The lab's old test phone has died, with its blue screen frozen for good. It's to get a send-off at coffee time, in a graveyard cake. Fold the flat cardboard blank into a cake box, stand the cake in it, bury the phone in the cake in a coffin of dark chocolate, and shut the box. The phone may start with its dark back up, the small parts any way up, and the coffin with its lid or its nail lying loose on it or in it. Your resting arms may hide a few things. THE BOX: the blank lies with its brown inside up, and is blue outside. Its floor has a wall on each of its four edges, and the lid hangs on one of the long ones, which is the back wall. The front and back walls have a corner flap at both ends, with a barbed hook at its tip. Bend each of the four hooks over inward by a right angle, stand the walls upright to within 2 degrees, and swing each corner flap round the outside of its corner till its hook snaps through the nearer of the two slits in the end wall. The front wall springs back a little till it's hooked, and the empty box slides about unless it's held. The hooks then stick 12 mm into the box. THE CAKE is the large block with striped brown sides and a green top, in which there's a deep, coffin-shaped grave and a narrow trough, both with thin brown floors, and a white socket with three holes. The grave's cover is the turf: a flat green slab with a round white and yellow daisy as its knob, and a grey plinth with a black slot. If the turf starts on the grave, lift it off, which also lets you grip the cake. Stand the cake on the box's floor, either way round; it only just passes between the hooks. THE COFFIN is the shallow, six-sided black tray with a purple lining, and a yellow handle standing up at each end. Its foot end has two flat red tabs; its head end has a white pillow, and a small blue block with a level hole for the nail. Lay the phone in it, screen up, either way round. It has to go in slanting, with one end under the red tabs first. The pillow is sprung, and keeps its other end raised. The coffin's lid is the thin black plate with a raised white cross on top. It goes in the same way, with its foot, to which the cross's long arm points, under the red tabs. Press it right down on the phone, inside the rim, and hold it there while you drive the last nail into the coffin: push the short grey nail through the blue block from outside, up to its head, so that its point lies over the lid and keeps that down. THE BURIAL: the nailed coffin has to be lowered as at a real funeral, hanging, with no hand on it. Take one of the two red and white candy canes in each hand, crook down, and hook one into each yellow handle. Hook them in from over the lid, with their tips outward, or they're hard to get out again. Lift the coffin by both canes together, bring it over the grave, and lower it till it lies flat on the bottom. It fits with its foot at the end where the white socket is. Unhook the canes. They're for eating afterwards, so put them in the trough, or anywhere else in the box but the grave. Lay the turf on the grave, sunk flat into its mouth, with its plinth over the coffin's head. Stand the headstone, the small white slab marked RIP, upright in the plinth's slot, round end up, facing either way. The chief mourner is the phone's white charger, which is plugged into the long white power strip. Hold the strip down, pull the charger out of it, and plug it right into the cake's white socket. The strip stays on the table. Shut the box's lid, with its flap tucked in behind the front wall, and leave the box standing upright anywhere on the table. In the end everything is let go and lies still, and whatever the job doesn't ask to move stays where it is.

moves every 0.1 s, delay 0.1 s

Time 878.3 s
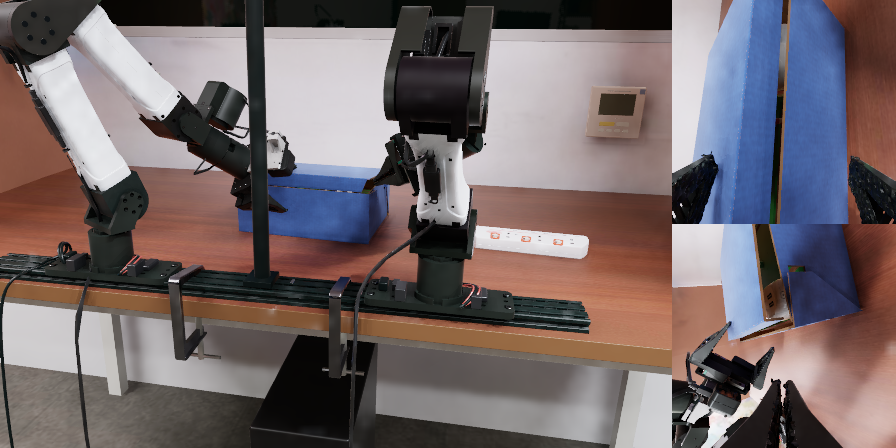C518 R517560490438551560537586465000 L479570512572556541483572433085

L492526486493500505500
L492522488494500504500
L494514492496500503500
L497506496
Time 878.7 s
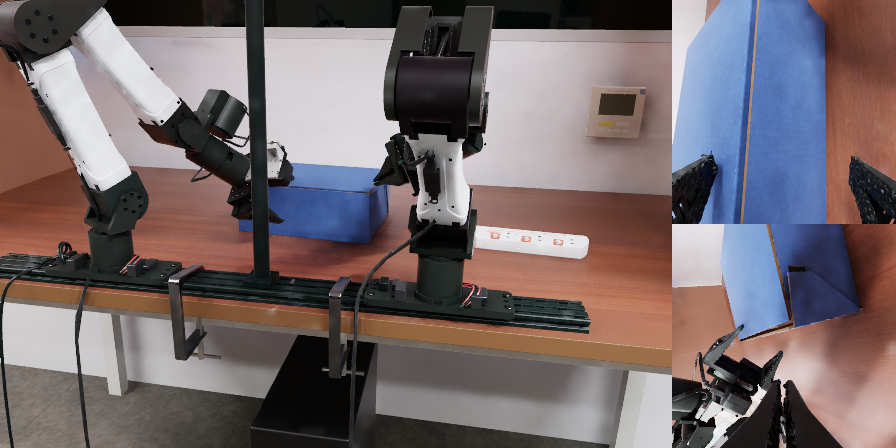C518 R517560490438551560537586465000 L478575509571559539480569430085

L497506496
L497506497
L497506497
L497506496
L497506496
L497506496
L497506497
L497506497
L497506496
L498502499497500502478
L500498502497500502478
